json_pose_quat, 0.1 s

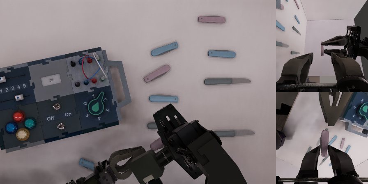R 247 -151 203, 0 0 -100, 86 50 0, 22. L 216 -77 194, 50 -87 0, 0 0 100, 44. Camera 301 -4 844, 8 -11 -99, -4 -99 11
{"right": {"position": [0.247, -0.151, 0.203], "rotation": [0.001, 0.498, 0.867, -0.001], "gripper": 0.022}, "left": {"position": [0.216, -0.077, 0.194], "rotation": [0.684, 0.682, 0.184, 0.183], "gripper": 0.044}}

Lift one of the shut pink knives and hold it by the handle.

{"right": {"position": [0.250, -0.147, 0.205], "rotation": [0.002, 0.502, 0.865, 0.003], "gripper": 0.000}}
